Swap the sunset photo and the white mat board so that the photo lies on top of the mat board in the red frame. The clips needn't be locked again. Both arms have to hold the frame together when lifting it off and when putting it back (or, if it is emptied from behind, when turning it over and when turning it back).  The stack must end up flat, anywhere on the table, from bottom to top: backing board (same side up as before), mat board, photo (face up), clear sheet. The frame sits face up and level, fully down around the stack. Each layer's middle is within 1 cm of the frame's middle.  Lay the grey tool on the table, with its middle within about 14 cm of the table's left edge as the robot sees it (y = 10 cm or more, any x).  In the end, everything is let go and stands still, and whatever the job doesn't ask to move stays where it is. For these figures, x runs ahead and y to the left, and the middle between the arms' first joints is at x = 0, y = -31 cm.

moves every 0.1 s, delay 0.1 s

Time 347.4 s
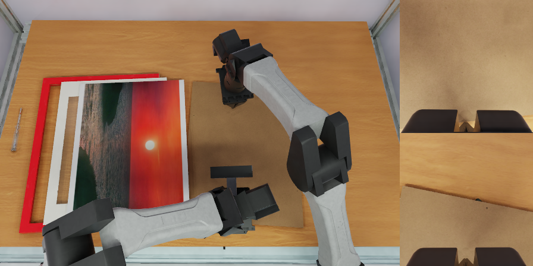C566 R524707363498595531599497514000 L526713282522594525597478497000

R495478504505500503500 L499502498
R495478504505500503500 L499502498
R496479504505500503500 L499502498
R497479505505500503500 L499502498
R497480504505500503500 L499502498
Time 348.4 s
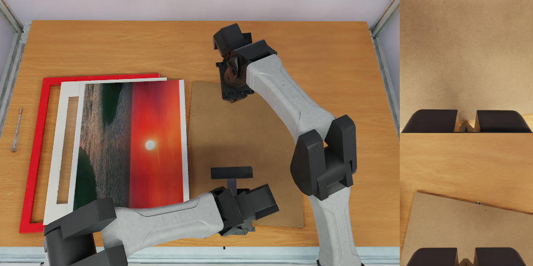C566 R522701364496593535599499513000 L526713281522595523597478497000

R500503500 L499499502
R500503500 L499499502
R500503500 L499499502
R500503500 L499499501
R500503500
R500503500
R500503500
R505489498 L498494499
R511475495 L498488497
R514466496 L498485496
R524470495503502502500 L497471498
R534473492505502502500 L499458501
R546480486504503502500 L504445505502500495500
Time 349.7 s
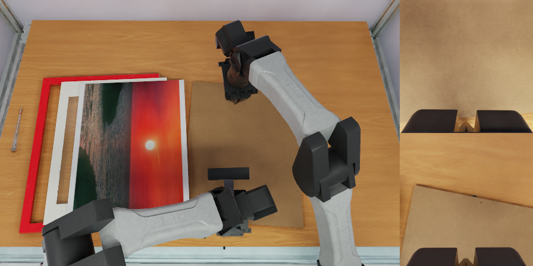C566 R525696361497594534599499512000 L521713279516596521599484498000

R538490487 L512448508503500491500
R537498485500501500500 L503453511503500491514
R538501482499500500500 L489460513502500495506
R543500477499500500500 L479461516501500497505
R535496484 L484468515501501497500
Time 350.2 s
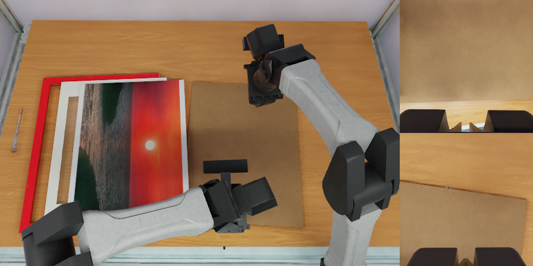C566 R540694356498593536600499508000 L519700281518596522598482499005

R535495485501501500500 L479476514500501497508
R536497482 L471484514499502499507
R542499477500501500500 L461488515498501500505
R535499483 L469490511
R534498483 L469491509498503500500
